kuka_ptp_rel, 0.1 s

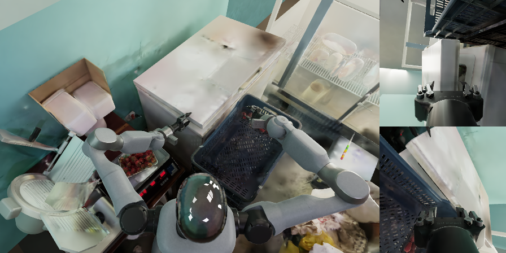R joints -111 -26 69 106 31 -17 -23, 611 -283 382, 73 26 -63, 66 -5 75, 49. L joints 150 52 -70 -94 -22 5 -30, 651 32 239, 72 -63 -27, -30 6 -95, 63. Camera -130 39 1449, 51 0 -86, 3 -100 2

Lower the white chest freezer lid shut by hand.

R: GRIP(49.7)
L: PTP_REL {A1 1.29, A2 0.83, A3 0.32, A4 0.61, A5 0.76, A6 1.39, A7 -1.31}
